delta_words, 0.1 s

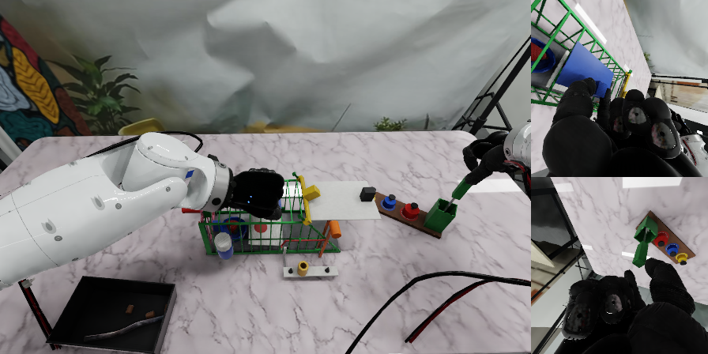R 451 415 402, -15 99 8, -52 -1 -85, 33, tips -4 -127 197, -8 -174 195, 4 -124 128, 12 -119 122, 28 -129 114. L -5 448 358, -4 85 53, 100 1 7, 16, tips -21 142 183, -24 168 181, -11 135 117, 3 131 110, 8 131 91. Camera 615, 1 73 69, 100 -1 0

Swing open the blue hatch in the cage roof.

R right 1 up 2 tipaway 0 open 3t501499500i501501500 L right 1 up 15 away 12 tipnear 11 close 5t500500500
